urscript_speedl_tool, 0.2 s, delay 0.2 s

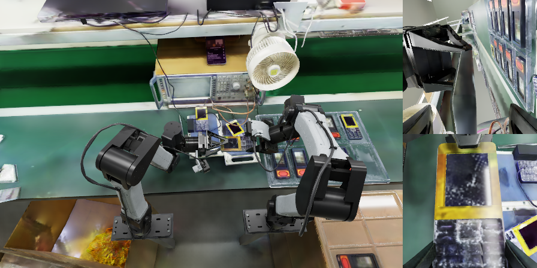R 155 691 374, -69 71 10, -1 -15 99, 54. L 64 696 373, 100 4 3, -5 98 19, 63. Camera 842, -2 86 51, 100 2 0

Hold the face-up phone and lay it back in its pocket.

speedl(in_tool([-0.005, 0.007, -0.001, -0.04, -0.02, -0.04]), a=5) # right
rq_move(222) # right
speedl(in_tool([0.001, 0.000, -0.087, 0.00, -0.01, -0.18]), a=5) # left
rq_move(89) # left
